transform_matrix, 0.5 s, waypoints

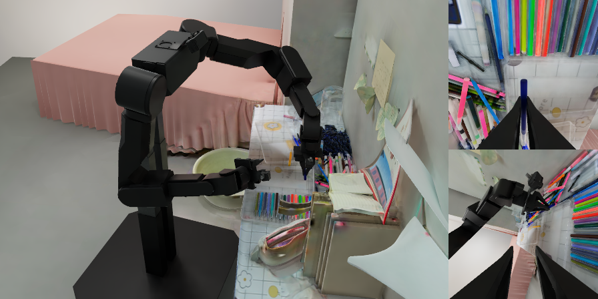R 434 -12 168, 40 90 -14, 29 -27 -92, 35. L 567 134 67, 1 -11 -99, -98 -20 2, 8. Base. Camera 717 -1203 1067, -27 78 -56, 94 33 0
right matrix: 0.866 0.295 0.403 0.434 -0.329 -0.271 0.905 -0.012 0.376 -0.916 -0.138 0.168; gripper: 0.035
left matrix: 0.204 -0.979 0.006 0.567 -0.973 -0.203 -0.109 0.134 0.107 0.017 -0.994 0.067; gripper: 0.008
base: 0.000 0.000 0.000

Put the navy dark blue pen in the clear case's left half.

left matrix: 0.193 -0.981 0.022 0.572 -0.975 -0.195 -0.110 0.131 0.112 0.000 -0.994 0.055; gripper: 0.000
